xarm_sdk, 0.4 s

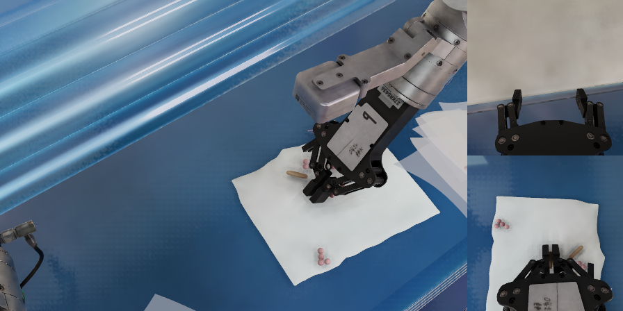R 413 -66 15, 3 61 -79, 100 -3 2, 4. L 569 235 119, 96 -13 -26, -13 -99 0, 70. Camera 172 210 563, 48 -34 -81, -57 -82 0
right.set_servo_cartesian([412.6, -66.3, 14.8, 178.9, -37.7, 88.9])
right.set_gripper_position(48)
left.set_servo_cartesian([568.9, 235.0, 119.0, -179.6, -74.9, -7.9])
left.set_gripper_position(850)

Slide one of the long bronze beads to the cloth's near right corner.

right.set_servo_cartesian([412.0, -67.0, 26.0, 179.0, -37.8, 88.7])
right.set_gripper_position(15)
